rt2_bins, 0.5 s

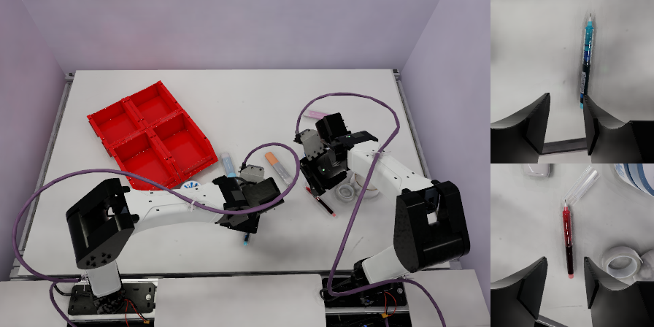R 262 -223 60, 22 20 -95, 57 -82 -4, 39. L 173 -9 53, 42 -7 -90, -23 -97 -4, 38. Camera -180 -4 953, 50 -2 -86, -3 -100 1

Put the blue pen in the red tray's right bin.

0 129 129 117 120 136 134 143 129 121 120 129 133 124 143
